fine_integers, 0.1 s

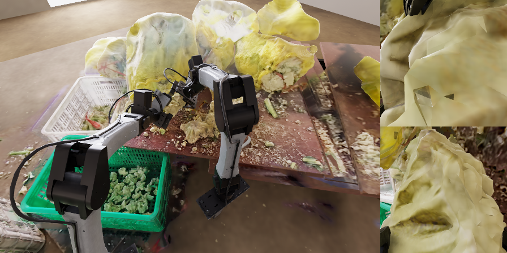R 422 -278 478, 51 38 -77, -51 -58 -63, 87. L 408 -193 461, 47 -64 -61, -87 -44 -21, 85. Camera -111 7 1042, 52 -35 -78, -55 -83 1
42157,-27819,47786,-23257,9393,-4742,8725,40795,-19341,46087,21212,-14704,12051,8485

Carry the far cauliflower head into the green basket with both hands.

41679,-22947,50717,-23280,9378,-5483,4718,40315,-14488,49080,20485,-14660,12771,4406
